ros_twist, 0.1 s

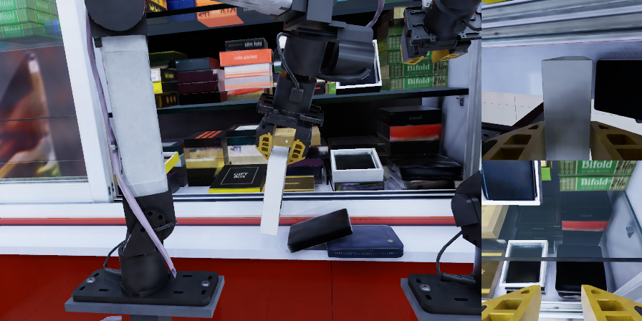R 234 -211 283, 86 -1 -50, 0 -100 0, 28. L 147 39 142, 26 27 -93, -2 -96 -28, 27. Camera -409 8 257, 96 17 -21, 15 -99 -8

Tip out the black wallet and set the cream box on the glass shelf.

right_twist: {linear: {x: 0.000, y: 0.000, z: 0.000}, angular: {x: 0.00, y: 0.00, z: 0.00}}
right_gripper: {position: 0.028}
left_twist: {linear: {x: 0.006, y: 0.057, z: 0.065}, angular: {x: -0.30, y: -0.09, z: 0.07}}
left_gripper: {position: 0.026}
